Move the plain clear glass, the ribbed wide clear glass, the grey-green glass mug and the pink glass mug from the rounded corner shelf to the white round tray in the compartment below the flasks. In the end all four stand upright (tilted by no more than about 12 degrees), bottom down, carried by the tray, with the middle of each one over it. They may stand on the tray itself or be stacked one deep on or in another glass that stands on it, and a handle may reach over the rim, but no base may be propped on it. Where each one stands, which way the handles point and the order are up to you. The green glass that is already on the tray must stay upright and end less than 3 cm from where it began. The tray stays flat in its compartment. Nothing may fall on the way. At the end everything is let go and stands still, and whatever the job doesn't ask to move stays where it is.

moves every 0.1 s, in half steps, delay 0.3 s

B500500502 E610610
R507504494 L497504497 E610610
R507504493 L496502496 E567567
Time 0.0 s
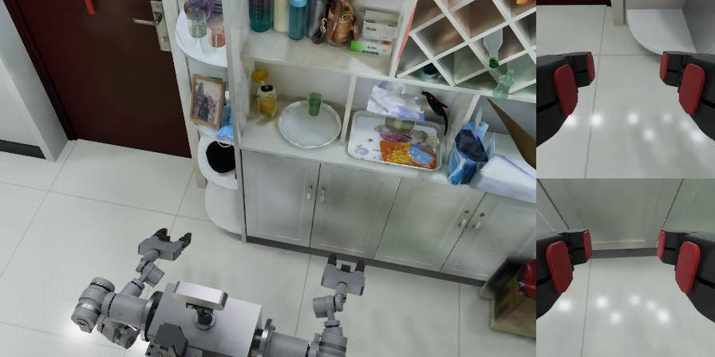C554 R588999528521565573596500472106e557998381 L384999579517568572597503475106e342999434 E502508

R504502496 L498502498 E517517
R504502497
R504488497e500486498 L498488500e500486500
R502474498e500472500 L498472500e500472500
R502462500e500462500 L498462498e500462500
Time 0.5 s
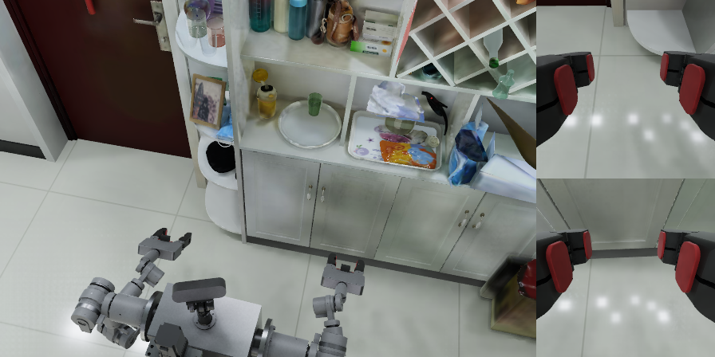C554 R588999529521565573596500472106e557998382 L383999579517568572597503475106e341999434 E522528

R500462500e500460500 L498462498e500460500
R500462498e500460498 L500462500e500460500
R500460498e500460498 L500462500e500460500
R500460500e500460500 L500462498e500460500
R502462500e500460500 L500460500e500460500
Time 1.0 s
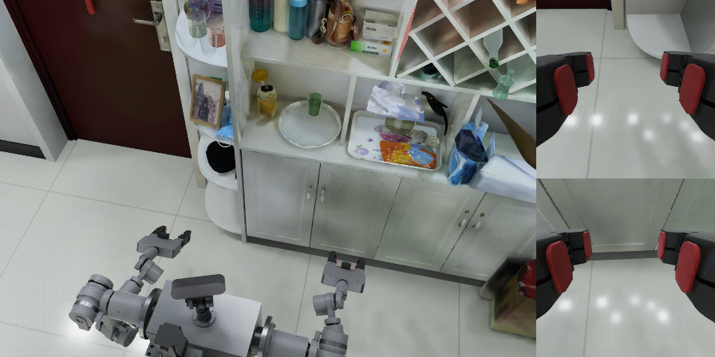C554 R588999529521565573596500472106e557992382 L383999579517568572597503475106e341993434 E522528

R502462498e500462500 L500460500e500462500
R500460498e500462500 L500462500e500462500
R500462498e500460500 L500464498e500460500
R502462500e500460500 L500460500e500460498
R502462500e500460500 L498460500e500460500
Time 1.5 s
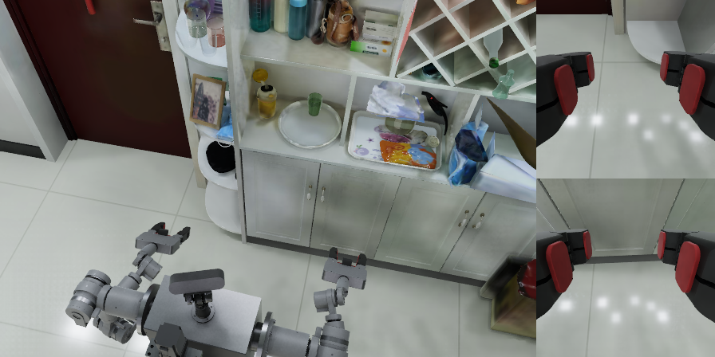C554 R588999529521565573596500472106e557983382 L383999579517568572597503475106e341984434 E522528

R500460500e500460500 L498462500e500462500
R500460498e500460500 L500462500e500462500
R500462498e500460500 L500462498e500462498
R500462498e500460500 L500462498e500460498
R500462500e500460500 L500462500e500460500
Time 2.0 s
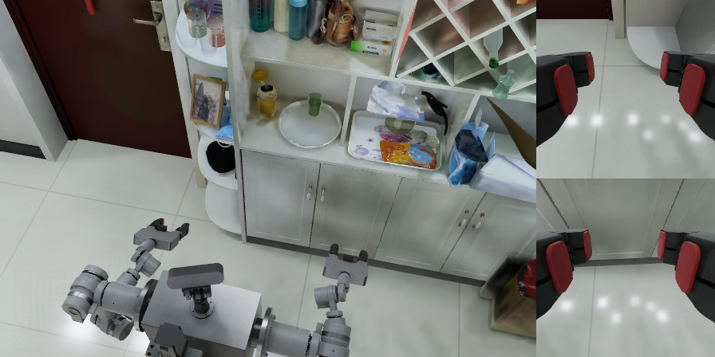C554 R588999529521565573596500472106e557974381 L383999579517568572597503475106e341976434 E522528

R502462500e500460500 L500460500e500460500
R502460500e500462500 L500460500e500462500
R500460500e500462500 L498462500e500462500
R500462498e500460498 L498462498e500460498
R502462498e500460498 L500462498e500460498
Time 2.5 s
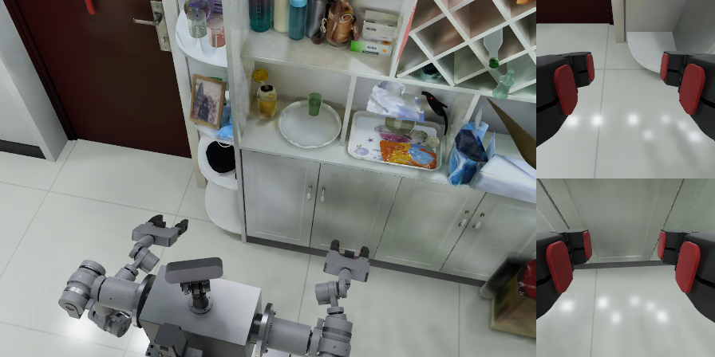C554 R588999529521565573596500472106e557965381 L383999579517568572597503475106e341967434 E522528

R502462498e500460500 L500462500e502460500
R500462500e500462500 L500462500e500462500
R500460500e500460500 L500460500e500462500
R500460500e500460500 L500462500e500460500
R502462498e500460500 L500462498e500460500
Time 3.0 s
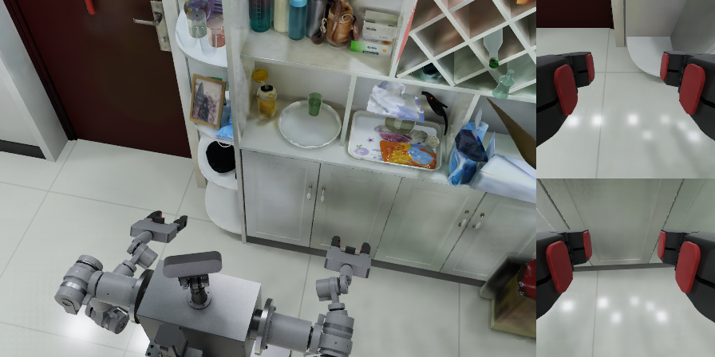C554 R588999529521565573596500472106e557957381 L383999579517568572597503475106e341958434 E522528

R500462498e500460498 L500460500e500462500
R500460500e500460500 L500462500e500462500
R502460500e500460500 L500462500e500460500
R502462500e500460500 L498460500e500460498
R500462498e500462498 L498460498e500462498
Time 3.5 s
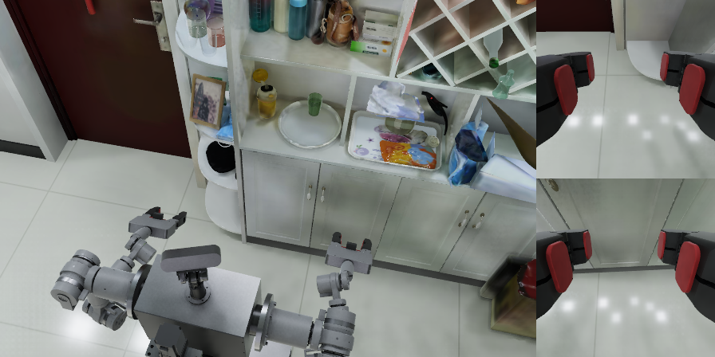C554 R588999529521565573596500472106e557948381 L383999579517568572597503475106e341949434 E522528

R500462498e500462498 L500462498e500462500
R500462500e500460500 L500462500e500460500
R500462500e500460500 L500462500e500460500
R500460498e500460500 L500462500e500460500
R502460498e500462500 L500462500e500462500
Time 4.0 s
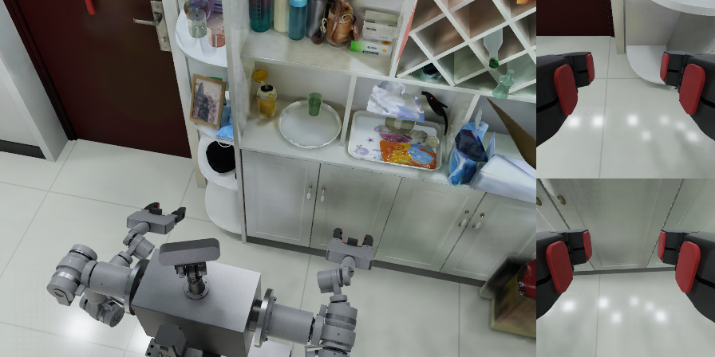C554 R588993528521565573596500472106e557939381 L383999579517568572597503475106e341941434 E522528

R502462500e500460500 L500460498e500462498
R500462500e500460500 L498462498e500460498
R500462498e500460498 L498462500e500460500
R502462498e500462498 L500462500e500462500
R500460500e500460500 L500460500e500462500
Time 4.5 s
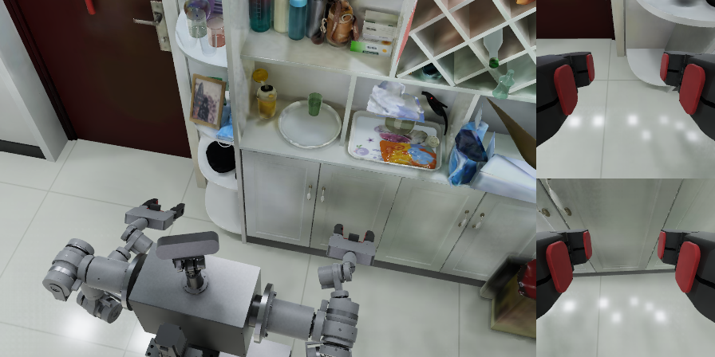C554 R588984528521565573596500472106e557930381 L383999579517568572597503475106e341932434 E522528

R500462500e500460500 L500462500e500460500
R502462500e500460500 L500462498e500460500
R502460498e500460500 L500460498e500462498
R500460498e500460498 L500460500e502462500
R500462500e500460500 L500462500e500460500
